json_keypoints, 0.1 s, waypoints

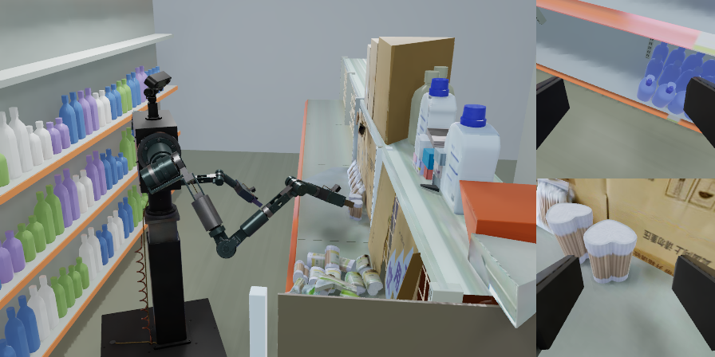R 752 -385 94, 88 16 -45, 23 -97 9, 60. L 602 422 -209, 75 2 -67, 2 -100 -1, 80. Base. Head -31 36. Camera -78 -2109 885, 26 90 -34, 96 -28 0
{"right": {"points": [646.9, -404.4, 147.9, 743.0, -346.0, 89.9, 761.2, -423.8, 97.3]}, "left": {"points": [512.3, 419.7, -129.4, 602.7, 372.1, -209.8, 601.0, 472.0, -208.8]}, "base": [0.0, 0.0, 0.000], "head": [-0.541, 0.628]}

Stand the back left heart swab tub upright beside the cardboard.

{"right": {"points": [613.9, -491.4, 192.8, 686.7, -476.8, 90.7, 714.0, -538.0, 131.5]}, "left": {"points": [512.5, 420.0, -128.8, 603.0, 372.4, -209.1, 601.2, 472.4, -208.1]}, "base": [-0.2, 0.0, 0.000], "head": [-0.538, 0.626]}
